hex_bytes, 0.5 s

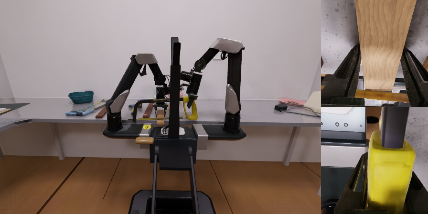R 177 276 879, -21 98 0, 2 1 100, 25. L 1 374 965, 1 100 -7, 100 -1 0, 45. Camera 389, 0 31 95, 100 0 0

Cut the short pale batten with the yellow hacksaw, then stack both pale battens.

A1B8048908058057FCCBE800800800800800800FFF
